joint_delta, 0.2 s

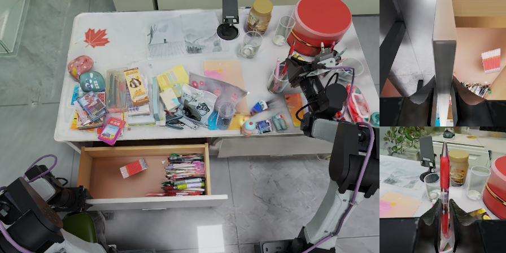R joints -14 126 65 72 -31 4, 573 -309 635, 94 30 17, 30 -95 2, 11. L joints 40 111 43 -21 0 -48, 200 395 395, 2 0 -100, 100 -3 2, 17. Camera 56 51 1362, 39 -2 -92, -6 -100 0

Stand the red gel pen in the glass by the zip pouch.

R495535482516486500489 L506501501489497505483
